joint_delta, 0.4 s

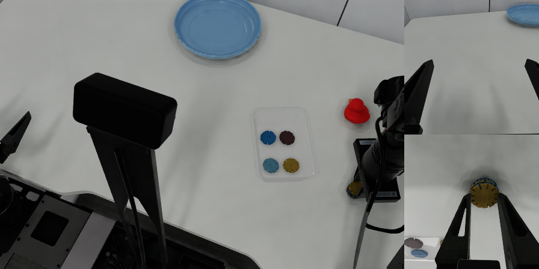R joints 8 105 -64 49 1 75, 258 -292 26, 0 1 -100, -92 -40 0, 29. L joints 0 1 -1 0 -2 3, 123 325 116, 100 -3 -3, -3 -100 -6, 97. Camera -92 -132 690, 45 18 -87, 37 -93 0

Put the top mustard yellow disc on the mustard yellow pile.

R501494476528500501498
